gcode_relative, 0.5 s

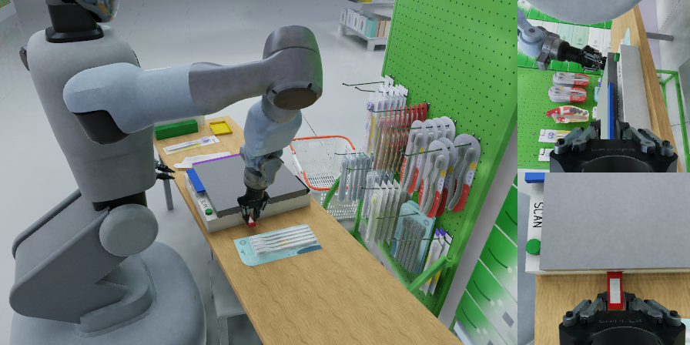R 343 -100 477, 1 25 -97, 100 -5 -1, 22. L 183 177 528, 73 -68 -9, -13 0 -99, 23. Camera -36 -909 1229, 38 75 -54, 89 -45 0

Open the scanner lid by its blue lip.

T1 G91 G1 X0.7 Y-2.8 Z29.4 A0.2 B-0.1 C0.1 S37.7
T2 G91 G1 X41.5 Y-2.6 Z-11.1 A0.0 B0.0 C0.0 S21.9
